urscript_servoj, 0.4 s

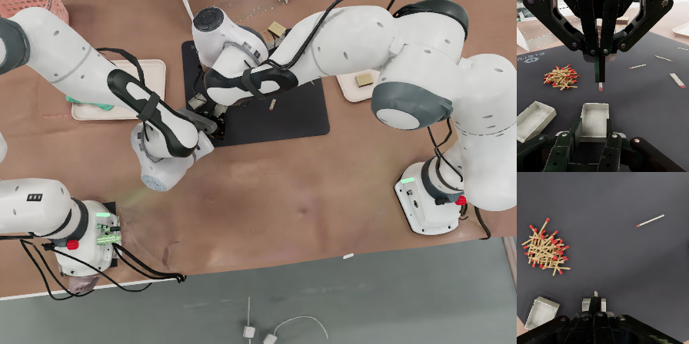R joints 66 39 -8 -95 8 133 85, 352 63 63, 0 0 -100, -50 -86 0, 2. L joints -3 43 -52 -150 153 109 -146, 307 99 17, 73 -46 -50, -53 -85 0, 32. Camera -163 3 1040, 25 -2 -97, -11 -99 -1
servoj([1.1545, 0.6770, -0.1470, -1.6538, 0.1325, 2.3185, 1.4794]) # right
rq_move(249) # right
servoj([-0.0476, 0.7472, -0.9100, -2.6242, 2.6619, 1.8953, -2.5455]) # left
rq_move(162) # left

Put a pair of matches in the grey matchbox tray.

servoj([1.1596, 0.6924, -0.1477, -1.6422, 0.1402, 2.3240, 1.5047]) # right
rq_move(255) # right
